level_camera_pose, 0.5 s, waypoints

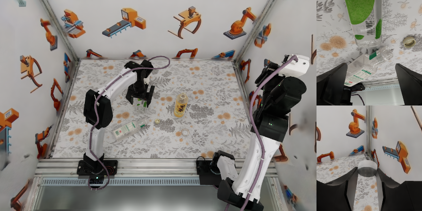R 417 484 424, 38 -2 93, 93 0 -38, 31. L -91 832 489, 3 100 4, 98 -3 -21, 85. Camera 945, 1 87 50, 100 -1 0
R604621356538498593593500462031 L477708372503600504598497479085

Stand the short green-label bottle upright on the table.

R604621356538498592592500462026 L476709371501600500598499479086
